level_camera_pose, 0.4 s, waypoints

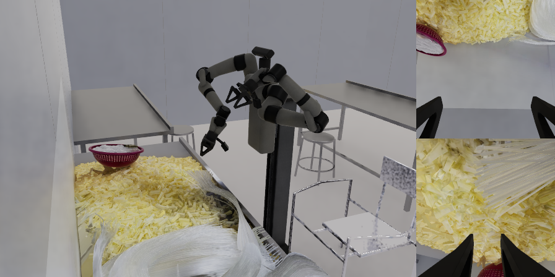R -30 737 1795, -46 89 -1, -8 -6 -100, 27. L 106 410 1580, -73 64 -25, 34 1 -94, 89. Camera 932, 0 34 94, 100 0 0
R492684699454589499492494400027 L527603645427564475534501406089

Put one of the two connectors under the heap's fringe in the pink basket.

R507706696454589500502501400028
